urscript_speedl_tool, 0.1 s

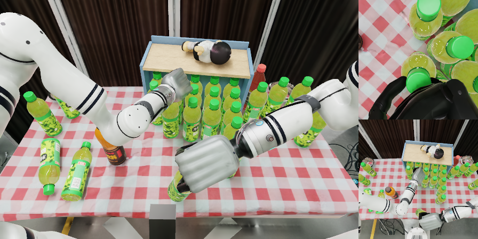R 29 451 221, -5 100 7, -79 0 -61, 29, tips -33 98 109, -52 122 132, -44 85 76, -55 85 59, -71 83 44. L -30 491 508, -16 97 16, 71 0 70, 30, tips 27 97 111, 49 122 134, 51 84 90, 60 82 69, 72 87 49. Camera 704, 0 76 65, 100 0 0

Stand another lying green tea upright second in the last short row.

speedl(in_tool([0.000, 0.000, 0.000, 0.00, 0.00, 0.00]), a=5) # right
rq_move(255) # right
set_thumb([0.000, 0.000, 0.000]) # right
set_index([0.000, 0.000, 0.000]) # right
set_middle([0.000, 0.000, 0.000]) # right
set_ring([0.000, 0.000, 0.000]) # right
set_little([0.000, 0.000, 0.000]) # right
speedl(in_tool([-0.002, 0.012, 0.018, 0.00, 0.00, 0.00]), a=5) # left
rq_move(255) # left
set_thumb([0.000, 0.000, 0.000]) # left
set_index([0.000, 0.000, 0.000]) # left
set_middle([0.000, 0.000, 0.000]) # left
set_ring([0.000, 0.000, 0.000]) # left
set_little([0.000, 0.000, 0.000]) # left
